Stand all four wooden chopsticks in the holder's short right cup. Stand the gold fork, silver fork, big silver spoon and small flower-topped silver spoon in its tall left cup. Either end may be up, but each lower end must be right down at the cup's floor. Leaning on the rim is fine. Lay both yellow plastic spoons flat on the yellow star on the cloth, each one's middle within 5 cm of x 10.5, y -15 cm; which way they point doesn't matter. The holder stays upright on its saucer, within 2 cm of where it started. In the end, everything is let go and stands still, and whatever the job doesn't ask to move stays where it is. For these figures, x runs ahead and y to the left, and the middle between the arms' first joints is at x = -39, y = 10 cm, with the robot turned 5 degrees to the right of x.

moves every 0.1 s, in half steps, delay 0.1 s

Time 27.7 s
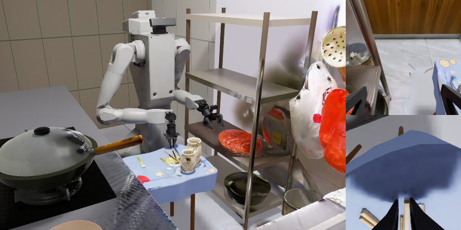C520 R498734723504598482598500520013e388677735 L572689709542540418411501455089e495672848

R505502482
R506502480
R505504478e507498479
R502504483e505498482
R503502486
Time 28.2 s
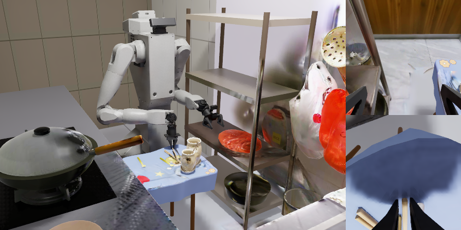C520 R499734722504599483598499520013e389677733 L572689709542540418411501455089e495672848

R498502492499500502495
R497502496499500502495
R499504497500500500495
R501502498501500498495
R503502499501500498495
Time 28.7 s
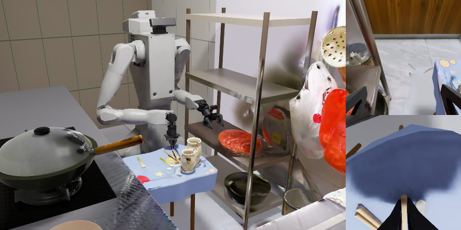C520 R499734720503598482598501520006e389677732 L572689709542540418411501455089e495672848

R503502499500500500495
R503502499500500500495
R501502498500500500505
R501496498
R501488498
R501468498
R501452498
R503454499
